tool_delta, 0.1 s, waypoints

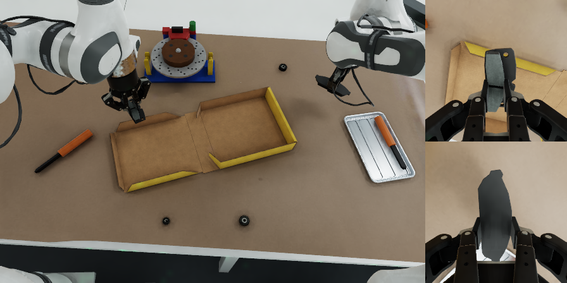R 409 736 618, 6 100 1, 61 -5 79, 38. L -200 722 503, 2 100 -5, 82 2 57, 21. Camera 837, 3 87 49, 100 -4 0

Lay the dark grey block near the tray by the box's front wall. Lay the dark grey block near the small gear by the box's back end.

R508486490499502517462 L466523495498506512479
